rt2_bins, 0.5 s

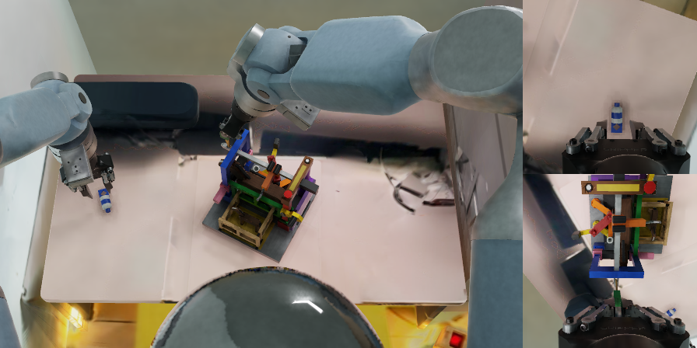R 578 4 199, 21 28 -94, -82 57 -1, 9. L 554 255 58, 0 -1 -100, -21 98 -1, 33. Camera 5 8 1215, 43 -5 -90, -11 -99 0

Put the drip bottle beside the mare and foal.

0 127 128 124 128 128 128 255 128 128 128 128 128 128 171
